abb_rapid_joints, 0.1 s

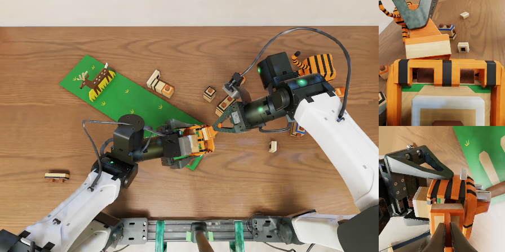R joints 17 91 72 -62 -52 -1, 256 -42 219, -11 78 -62, 31 -56 -77, 5. L joints -23 71 23 19 50 38, 234 19 168, 24 -92 -32, -95 -16 -25, 78. Camera 65 33 784, 33 -1 -95, -1 -100 0
T_ROB_R: MoveAbsJ [17.5,91.0,72.4,-61.9,-52.0,-0.8], vmax, fine, tool0;
T_ROB_R: g_MoveTo 5.4;
T_ROB_L: MoveAbsJ [-23.2,71.4,23.5,19.3,49.5,38.0], vmax, fine, tool0;
T_ROB_L: g_MoveTo 77.9;

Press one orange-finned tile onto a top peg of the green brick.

T_ROB_R: MoveAbsJ [18.2,90.4,71.4,-59.4,-51.5,1.9], vmax, fine, tool0;
T_ROB_R: g_MoveTo 0.0;
T_ROB_L: MoveAbsJ [-23.3,71.0,23.7,19.5,50.0,38.0], vmax, fine, tool0;
T_ROB_L: g_MoveTo 37.5;
